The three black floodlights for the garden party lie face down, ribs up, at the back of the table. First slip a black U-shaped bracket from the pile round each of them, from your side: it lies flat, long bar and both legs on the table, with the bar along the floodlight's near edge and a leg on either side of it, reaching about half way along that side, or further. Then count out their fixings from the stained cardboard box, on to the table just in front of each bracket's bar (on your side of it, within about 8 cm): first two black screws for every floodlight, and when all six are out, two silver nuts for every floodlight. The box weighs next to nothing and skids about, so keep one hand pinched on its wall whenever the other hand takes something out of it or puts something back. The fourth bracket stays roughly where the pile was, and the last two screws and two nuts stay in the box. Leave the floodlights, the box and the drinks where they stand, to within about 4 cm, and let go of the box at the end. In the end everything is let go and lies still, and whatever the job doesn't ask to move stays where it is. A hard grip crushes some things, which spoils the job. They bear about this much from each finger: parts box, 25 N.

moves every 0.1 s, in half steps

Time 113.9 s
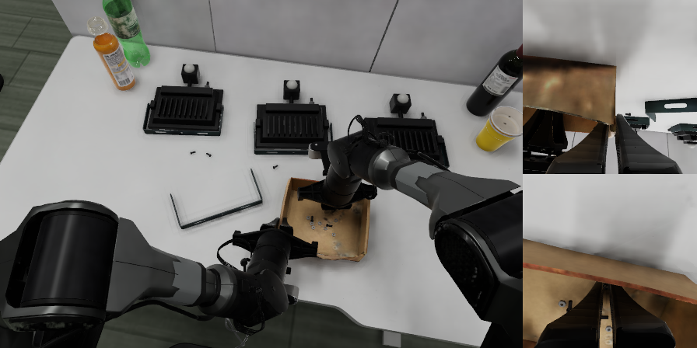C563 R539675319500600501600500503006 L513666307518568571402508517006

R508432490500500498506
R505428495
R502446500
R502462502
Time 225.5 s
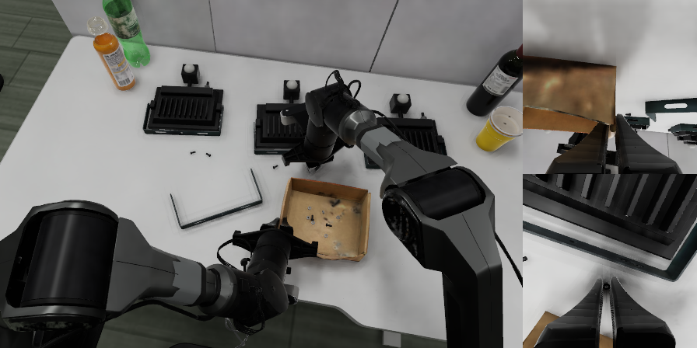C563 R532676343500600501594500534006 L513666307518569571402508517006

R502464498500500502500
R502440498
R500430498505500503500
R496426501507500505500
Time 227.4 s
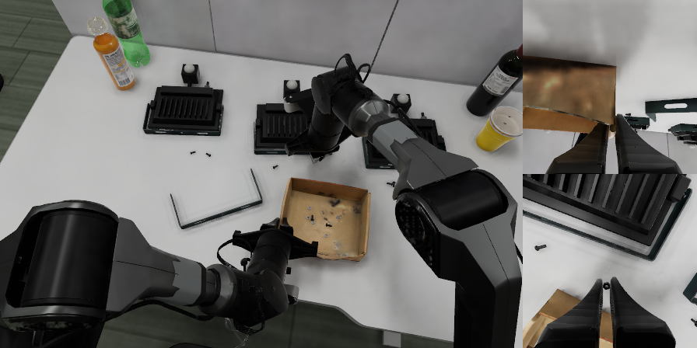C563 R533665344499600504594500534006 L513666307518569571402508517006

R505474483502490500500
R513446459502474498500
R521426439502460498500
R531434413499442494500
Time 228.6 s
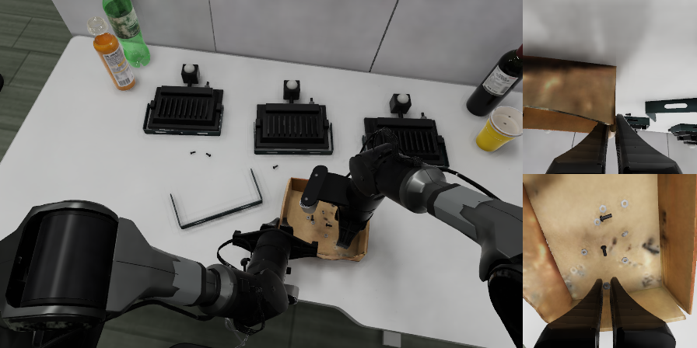C563 R544667308500600500540500592007 L513666307518569571402508517006

R503558493502488498500
R502540498
R501530496
R503522495
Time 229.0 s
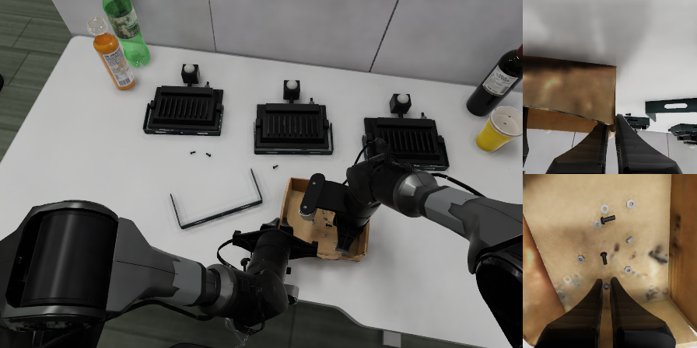C563 R544673308500600501536499593007 L513666307518569571402508517006

R503518493
R503516493
R503516491
R503516493
R503516493
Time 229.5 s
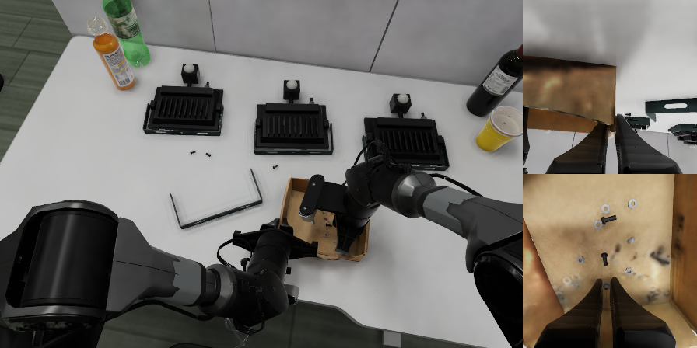C563 R545674308500600501535499594007 L513666307518569571402508517006

R503512493
R501506496
hold
hold
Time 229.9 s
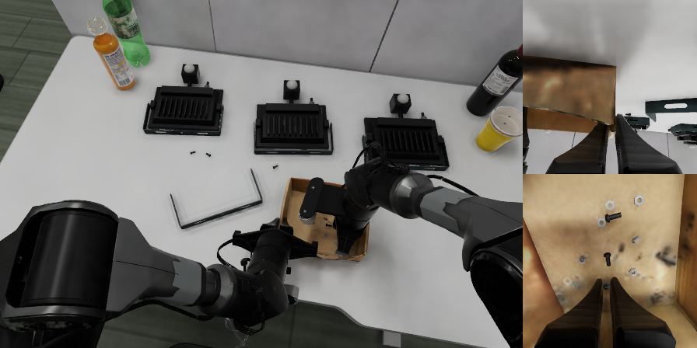C563 R545675307501600500534500594007 L513666307518569571402508517006

hold
R500500500500502500514
R500500500500500500508
R500498500
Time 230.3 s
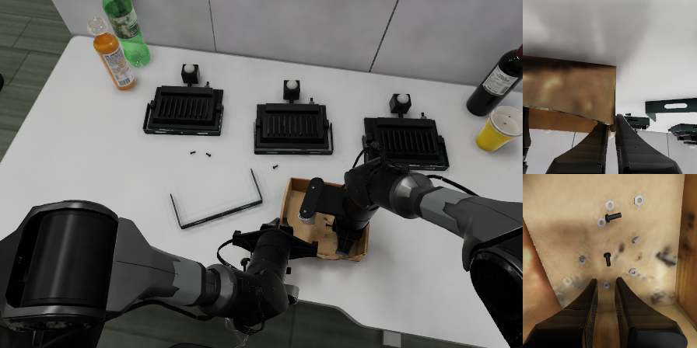C563 R545675307501600500535500594015 L513666307518569571402508517006

R500494500
R504470501500504500500
R507448503
R518404511500518500522
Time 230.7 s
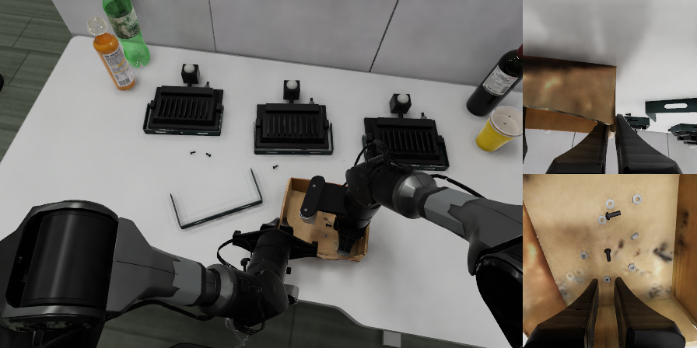C563 R545671307501600500535499594020 L513666307518569571402508517006

R528372519502528502522
R555376533502552502511
R575396541500568502500
R595448552499588504500
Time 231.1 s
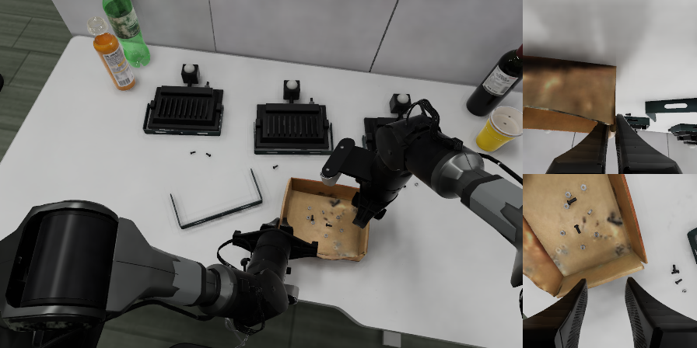C563 R554654314502600501559498580036 L513666307518569571402508517006

R606486558501600504500
R613528563501608504500
R616554566499612504500
R612564569501608504500
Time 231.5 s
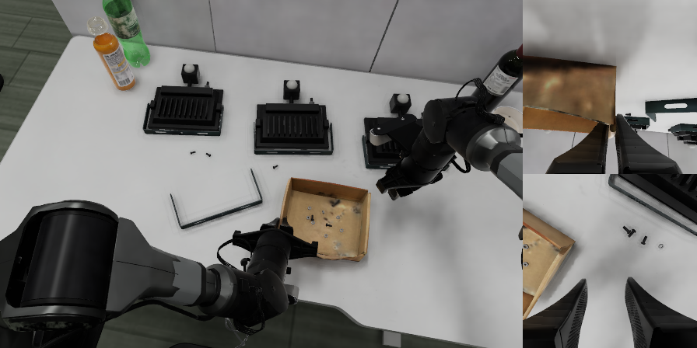C563 R573660323502600498594498533036 L513666307518569571402508517006

R609564572505606503500
R584548560507582503500
R561532546507562503500
R532512529507534503500
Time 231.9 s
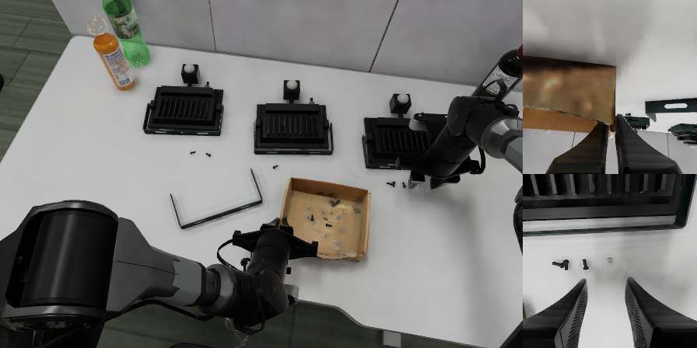C563 R587669330502600498599498490036 L514666307518569571402508517006

R513498518505518503500
R504492513504508501500
R502492512504506501500
R501492508
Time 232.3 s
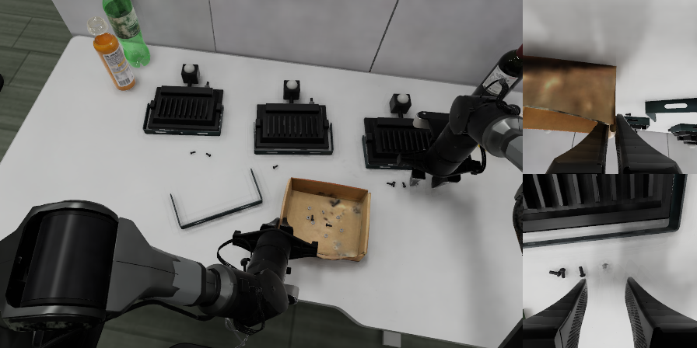C563 R587669331502600499599498486036 L514666307518569571402508517006

R501492508
R501494508
R501496506
hold
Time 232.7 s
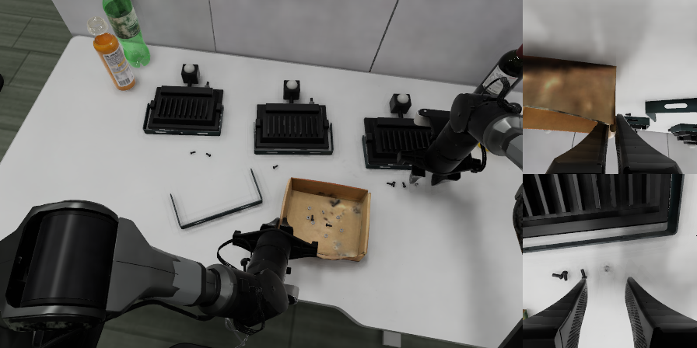C563 R587669332501600500599499484036 L514666307518569571402508517006

hold
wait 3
R500506500500498500495
R500514502500498500495
R501526506500498500492
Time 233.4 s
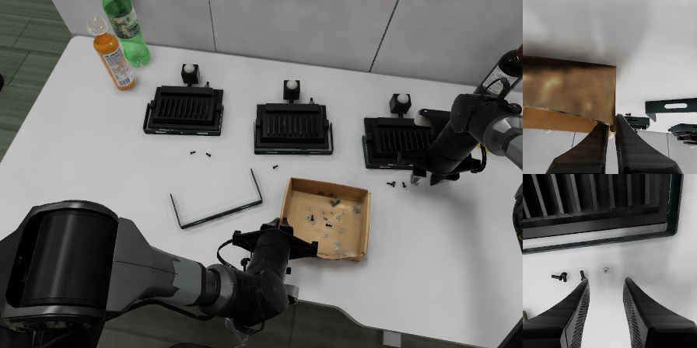C563 R587669333501600500599499484032 L514666307518569571402508517006

R501538506500498500492
R501536504500500500492
R501530504500500500492
R500522500500498500494
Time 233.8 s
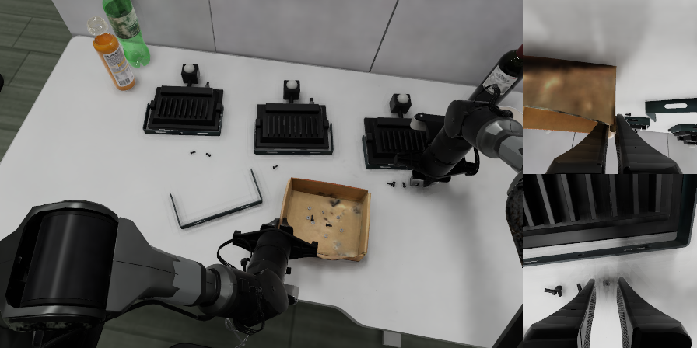C563 R588675334501600501599499484019 L514666307518569571402508517006

R500518498
R499514496
R499512494
R499510492
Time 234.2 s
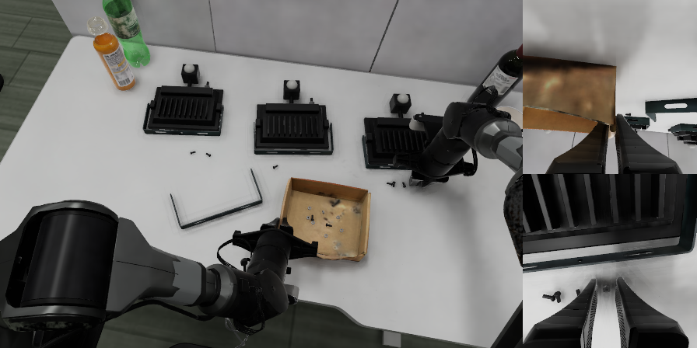C563 R588676335501600502599499484017 L514666307518569571402508517006

R499508492
R499508492
R499508494
R499504496
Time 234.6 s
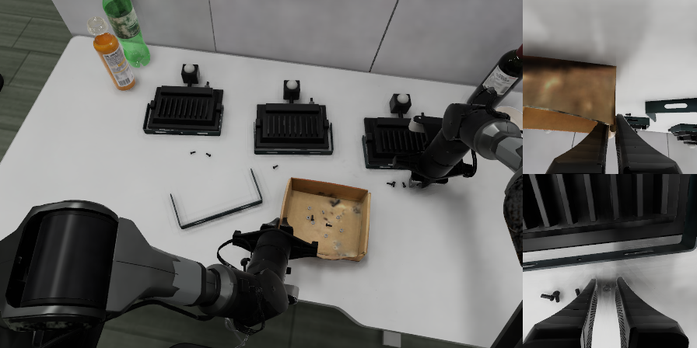C563 R587676334501600501599499484017 L514666307518569571402508517006

R499504496
R499504496
R499504496
R499504496
R499504496
R500504498498500500495
R500504498498500500495
R502502498498500500493
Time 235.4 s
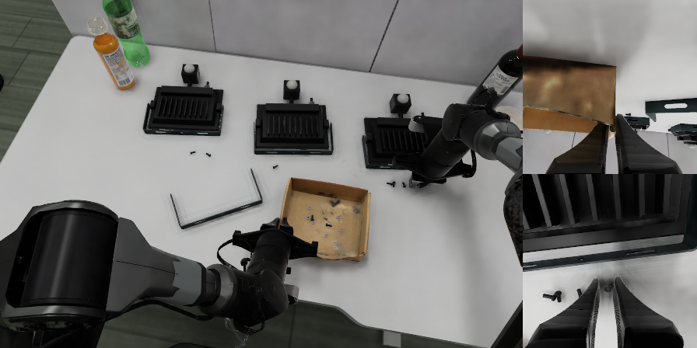C563 R587676334500600501599500484011 L514666307518569571402508517006

R502504498498500500494
R502494498498500500495
R504486497498500500495
R504464497498500498495
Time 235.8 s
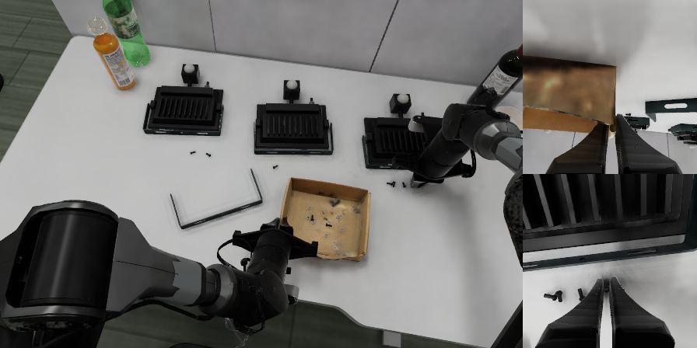C563 R587676334500600501599500484006 L514666307518569571402508517006

R504442499
R504430501
R504426509504500499506
R504442511506500499500
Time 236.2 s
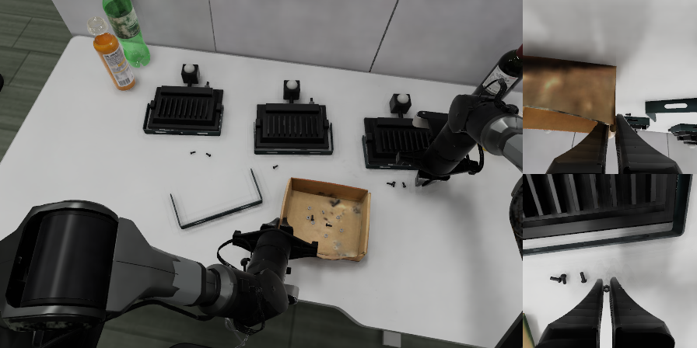C563 R587671332500600498599500484006 L514666307518569571402508517006

R502460512
R502470510
R502472512
R502472512
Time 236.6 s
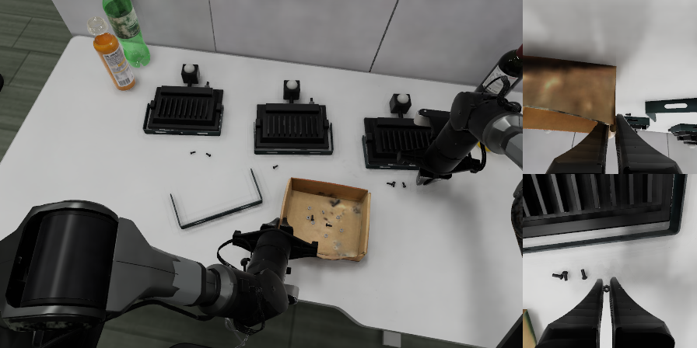C563 R587669333500600498599500484006 L514666307518569571402508517006

R502472512
R502476510
R501486506
R500494502
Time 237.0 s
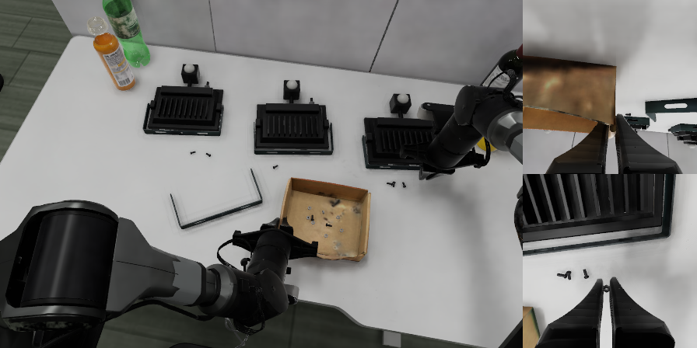C563 R587666334501600500599500484006 L514666307518569571402508517006

hold
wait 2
R485492495
R468484490
R430466472
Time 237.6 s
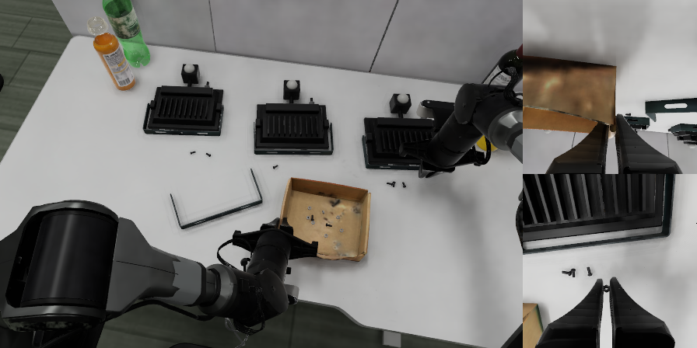C563 R585663334501600502599500484006 L514666307518569571402508517006

R397454458
R372444446
R364440444
R366462443
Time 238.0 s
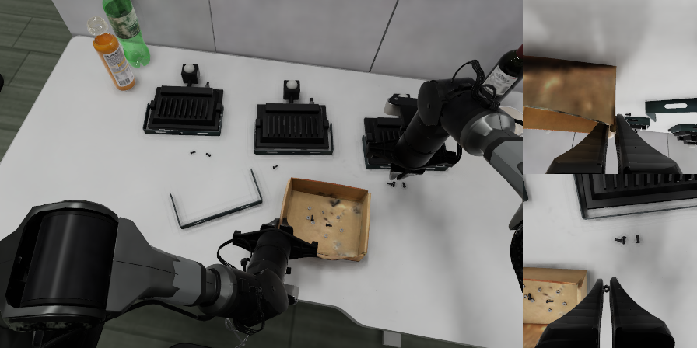C563 R565653327501600503599500486006 L514666307518569571402508517006

R374484444496504503500
R402544455
R428590464
R454614482
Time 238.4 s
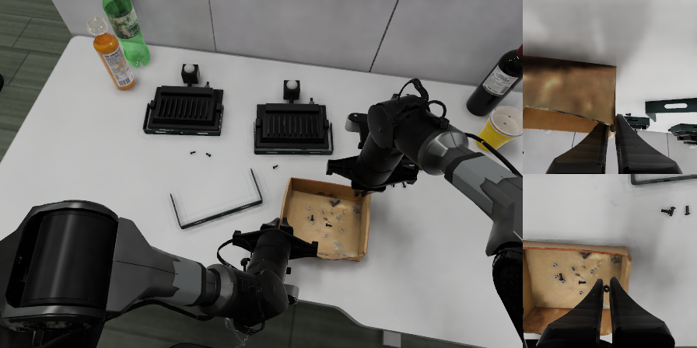C563 R549658320501600501599499486006 L514666307518569571402508517006

R472624491
R483600497
R489576496
R493548497
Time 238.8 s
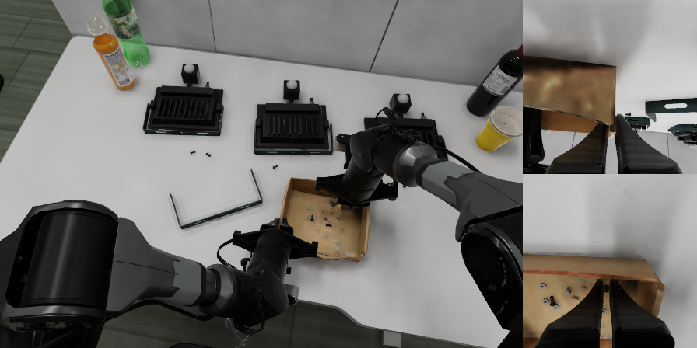C563 R547671319500600501599500485006 L514666307518569571402508517006

R495534497
R497524494
R497520492
R497518492
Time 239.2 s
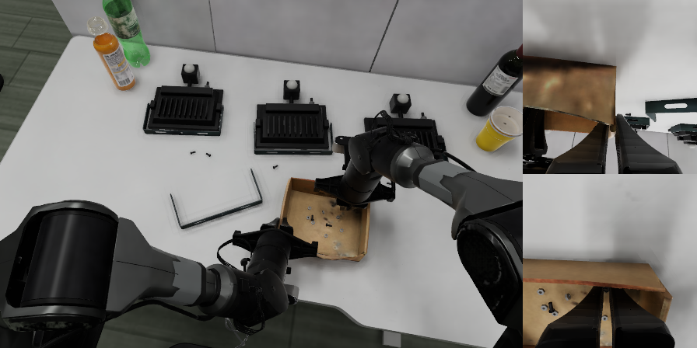C563 R547673320500600502599500485006 L514666307518569571402508517006

R496516491
R496516491
R496516491
R499514492
R499508496
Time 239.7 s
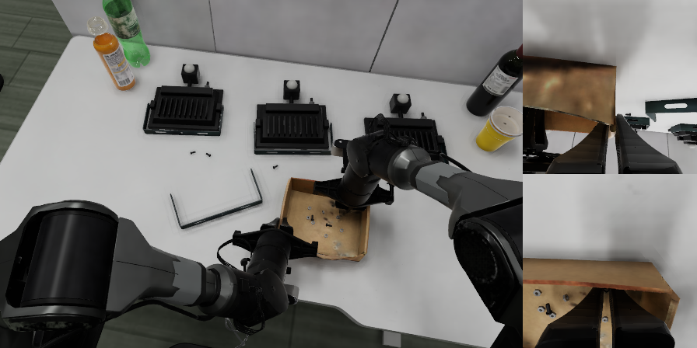C563 R547674319500600501599500484006 L514666307518569571402508517006

R500504498
hold
hold
R500500500500498500514
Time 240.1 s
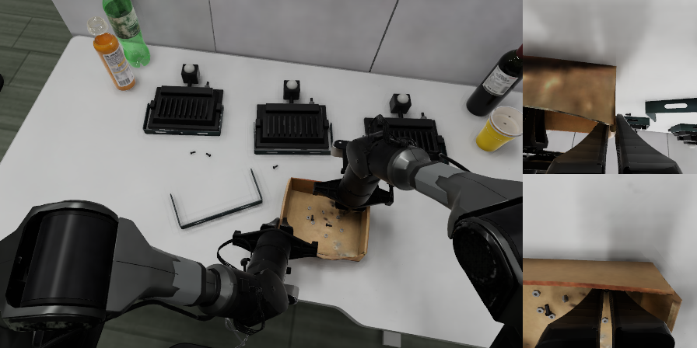C563 R547675319500600501599500484008 L514666307518569571402508517006

R500500500500498500509
R500496500
R500494500
R502470500
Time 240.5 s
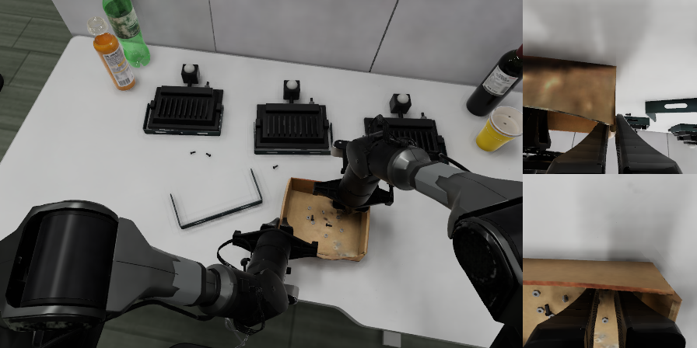C563 R547675319500600501599500484015 L514666307518569571402508517006

R504448501
R513404506500500500522
R522370510502498500522
R553374521502496500510
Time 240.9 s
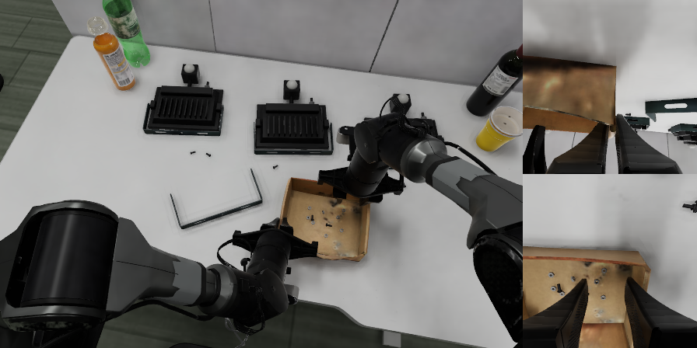C563 R548662320501600501599499485035 L514666307518569571402508517006

R582396528
R610460535500494498500
R625510540500492498500
R622552543500490500500
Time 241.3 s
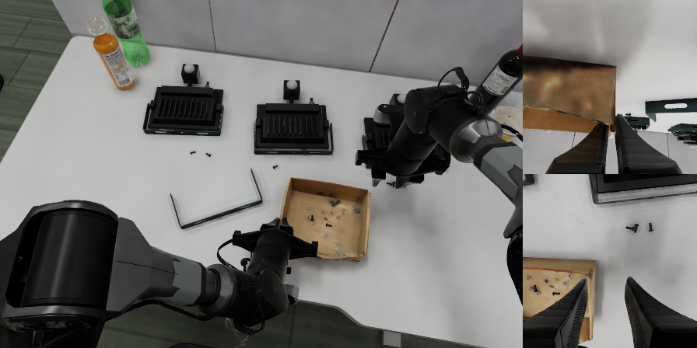C563 R565656325501600500599499486036 L514666307518569571402508517006

R616580544500490500500
R586570539502490500500
R563552533504492499500
R535522524504494499500
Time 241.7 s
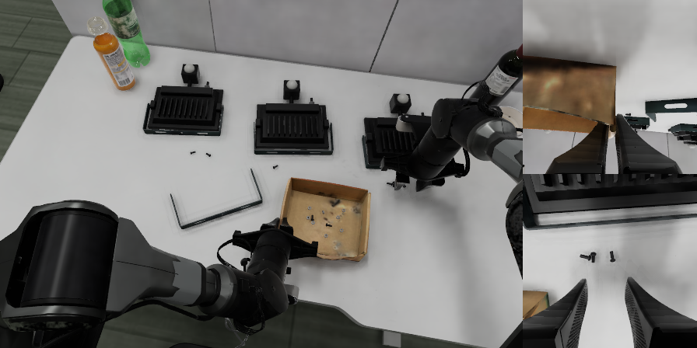C563 R579669329500600498599500489036 L514666307518569571402508517006

R517504517506496499500
R510494512
R510492510
R510492508
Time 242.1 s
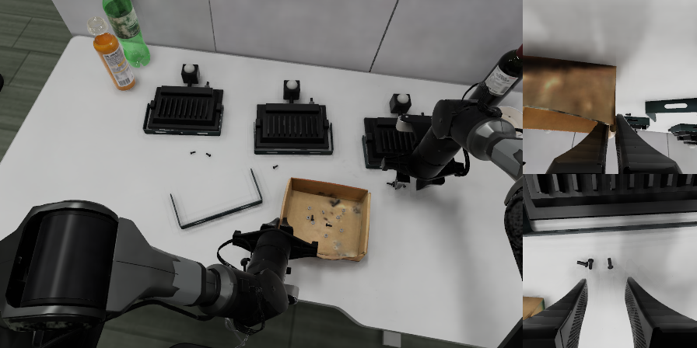C563 R579670330500600499600500490036 L514666307518569571402508517006

R509492506
R507492507
R505494507
R503494506
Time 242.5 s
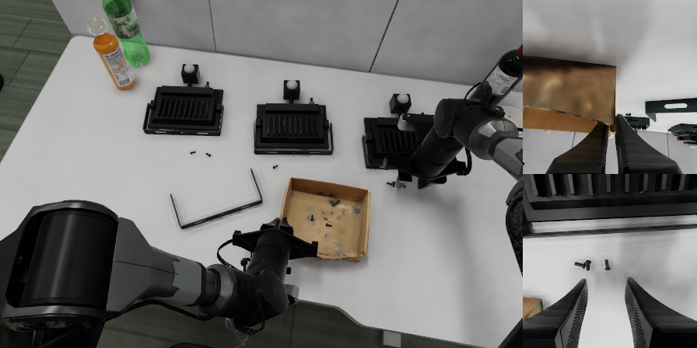C563 R580669330500600500600500491036 L514666307518569571402508517006

R500496502
hold
hold
R500506502500500500495
R501512504500500500495
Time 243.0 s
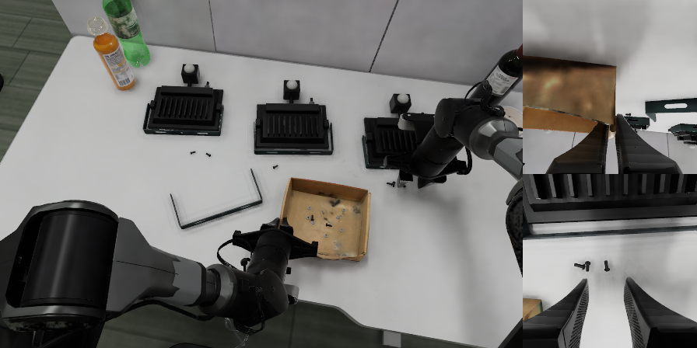C563 R580669331500600500600500491033 L514666307518569571402508517006

R501526506500500500492
R501538506498500500492
R501540504498500500492
R500536502498500500492
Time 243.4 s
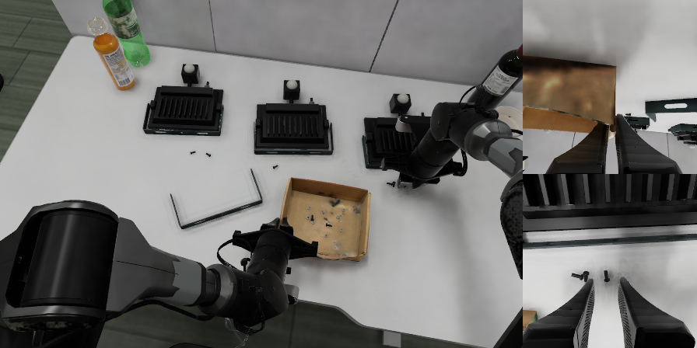C563 R580673332500600501600500491022 L514666307518569571402508517006

R500528500498500500493
R499524496
R499520494
R501518494
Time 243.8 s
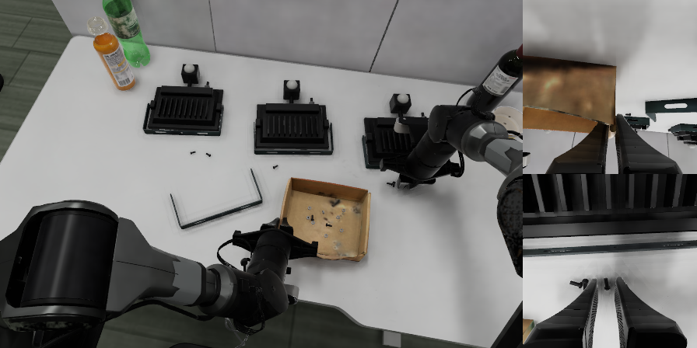C563 R580675333500600502600500491016 L514666307518569571402508517006

R501516492
R501514492
R499514492
R499514492
